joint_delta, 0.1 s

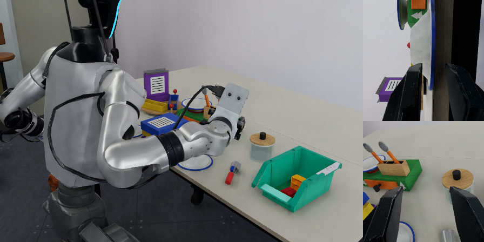R joints 34 -47 -47 -31 75 24 34, 217 -243 173, 88 46 -14, 41 -87 -27, 40. L joints 31 25 8 3 87 -31 54, 147 180 0, 91 -41 -1, -1 0 -100, 19. Camera -430 -789 526, 61 68 -40, 75 -67 0

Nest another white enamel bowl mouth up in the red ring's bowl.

R500500500500500500500499 L498499500497497501498501
